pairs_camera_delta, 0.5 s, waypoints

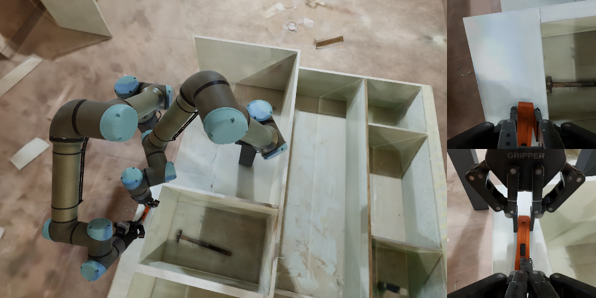R -377 328 1097, 20 -24 95, 94 31 -12, 0. L -352 263 1138, -6 52 85, 94 32 -13, 21. Camera 1586, 0 -38 -93

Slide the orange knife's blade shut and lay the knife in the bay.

R: position x=+1 y=-2 z=+4 rotation rx=+0.0 ry=+0.1 rz=+0.0 grip=+1 | L: position x=+0 y=+0 z=+0 rotation rx=+0.0 ry=+0.0 rz=+0.0 grip=-21
